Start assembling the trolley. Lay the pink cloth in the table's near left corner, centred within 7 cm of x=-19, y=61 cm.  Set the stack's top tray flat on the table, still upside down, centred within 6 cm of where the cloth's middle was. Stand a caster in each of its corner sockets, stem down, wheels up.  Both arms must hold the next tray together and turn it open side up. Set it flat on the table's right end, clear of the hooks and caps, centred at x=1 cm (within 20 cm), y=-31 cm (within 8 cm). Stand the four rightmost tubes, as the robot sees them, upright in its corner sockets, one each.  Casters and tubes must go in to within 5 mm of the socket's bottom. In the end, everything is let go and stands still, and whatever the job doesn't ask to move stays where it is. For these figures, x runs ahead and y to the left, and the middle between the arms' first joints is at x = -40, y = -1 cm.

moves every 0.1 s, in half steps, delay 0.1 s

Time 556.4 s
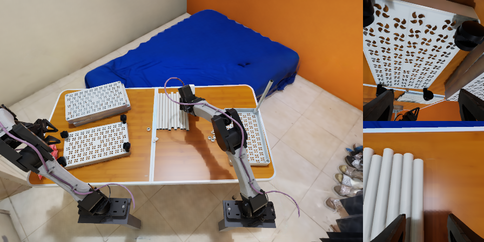C558 R510726423495572569600501506038 L359703352543587524452499587061

R506552484490498497500
R506548484490498497500
R503546486492498497500
R505546486492498497500
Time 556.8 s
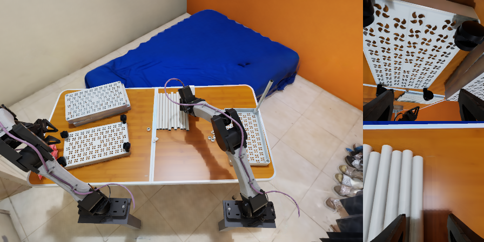C558 R510727422495572569600501506038 L359703352543587524452499587061

R506546484490498497500
R506542484490498497500
R503528488492498497500
R501512494
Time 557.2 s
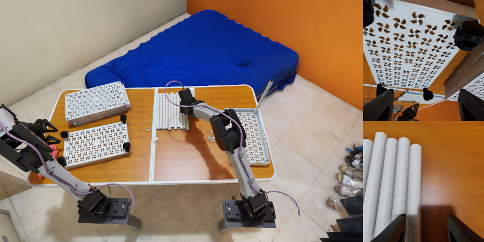C558 R510732421495574567600500507038 L359703352543587524452499587061

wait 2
R502502500
R502506500
R504506500
R508506501
R512508501500500500500
R516510502
R522510502
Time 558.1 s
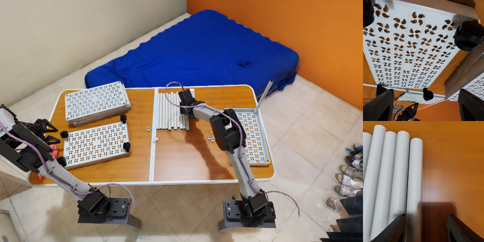C558 R510733420495575566600500508038 L359703352543587524452499587061

R524508502
R523500508
R525494513506502503500
R527494511
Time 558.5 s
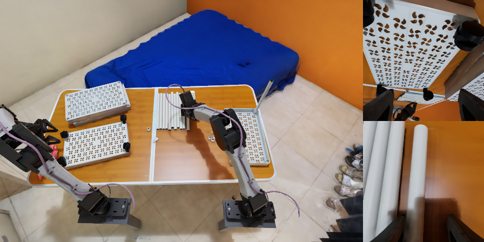C558 R511736419495576565600499509038 L359703352543587524452499587061

R529496507
R528496503
R526496501
R526496499496504500500
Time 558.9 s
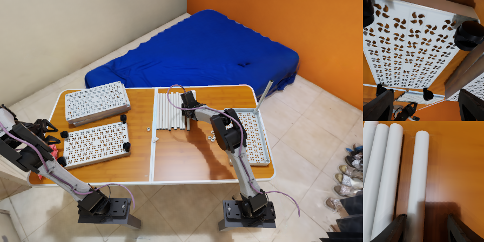C558 R512736421493574567600501510038 L359703352543587524452499587061

R524496498496504500500
R524496498496506500500
R524496496496506500500
R522496496496504498500
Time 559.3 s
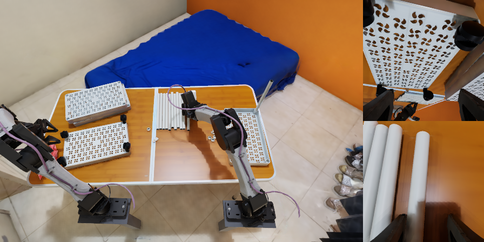C558 R512736421493574567600501509038 L359703352543587524452499587061

R519496496
R508496497
R500496496
R498496498
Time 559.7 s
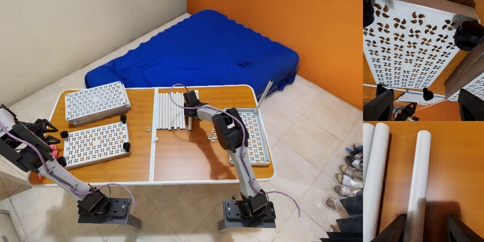C558 R515736421495575566600500508038 L359703352543587524452499587061

R498496498
R496498498
R496498500
R496496502
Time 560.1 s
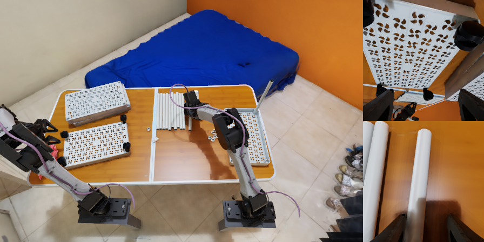C558 R516736420495575566600500508038 L359703352543587524452499587061

R498496502
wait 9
R500498502500500502462
R500498502500500502462
R498498502500500502485
R496498502502500502487
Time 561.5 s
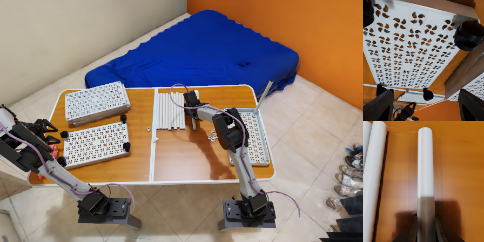C558 R516736420496575565600499507015 L359703352543587524452499587061

R496498502502500502487
R498498504502500502487
R498498504
R496498502
R496498502
R498498504
R498498504
R498498504
R498498502
R498498502
R498498502
R498498502
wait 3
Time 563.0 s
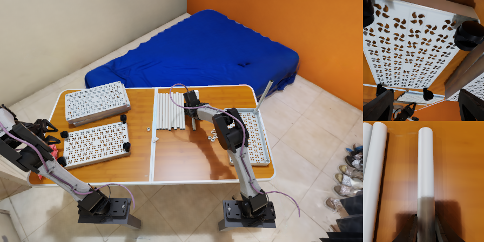C558 R516736421496575566600500507015 L359703352543587524452499587061

hold
R503460490494500501490
R508422479488502501490
R528400459481512512490
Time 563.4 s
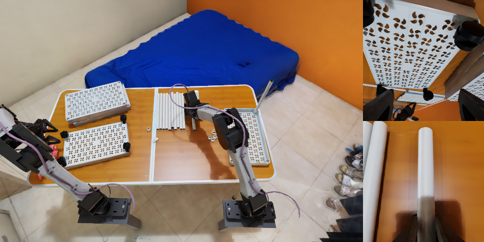C558 R516736420495576564600500507015 L359703352543587524452499587061

R546382446481520524490
R560404440481528530490
R574446429473530527490
R561490436472526519490
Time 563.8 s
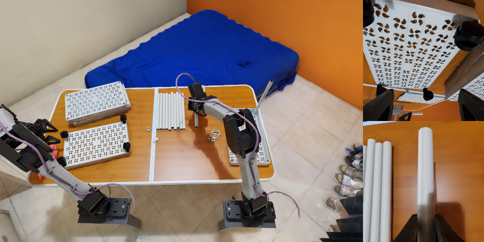C558 R522718413492579561599512498015 L359703352543587524452499587061

R556510429468524517490
R556506425470526519490
R549492435474522517490
R552476439478526518490
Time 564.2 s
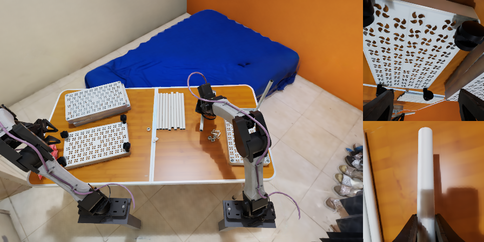C558 R531719403492586550597519482015 L359703352543587524452499587061

R556472439478528520490
R546484442478524516490
R551488437476526518490
R553488433474530517490
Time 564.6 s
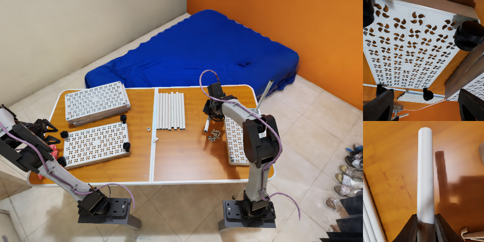C558 R539714397490589545591526468015 L359703352543587524452499587061

R542492440476524514490
R547486438476528516490
R549486435476530518490
R558488422472536521490
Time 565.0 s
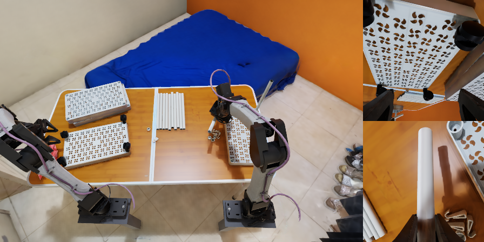C558 R546712390489591539583530453015 L359703352543587524452499587061

R564484420470540521490
R560484422470542521490
R555486419470542521490
R551490417470542521490
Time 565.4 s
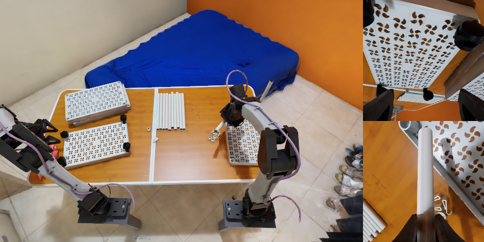C558 R557709381487594532567533434015 L359703352543587524452499587061

R551490419469542523490
R548488423469542523490
R546488424471542523490
R542490422472542521490
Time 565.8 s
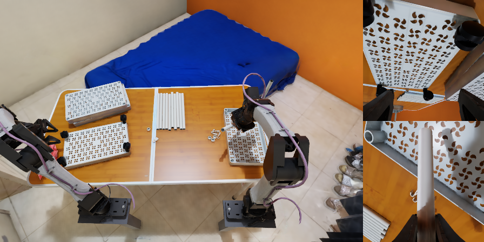C558 R566706372483595527546532417015 L359703352543587524452499587061

R540490422472544521490
R538488425471544523490
R538488427471544523490
R536490427473544523490
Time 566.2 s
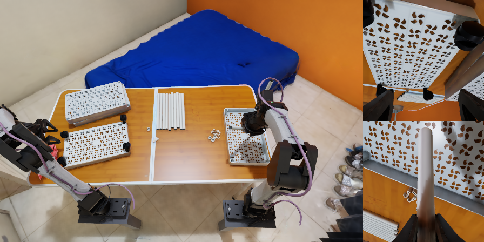C558 R574703365480595524522528407015 L359703352543587524452499587061

R532490427473544523490
R529490429475544524490
R527488430475544526490
R527490432475544526490
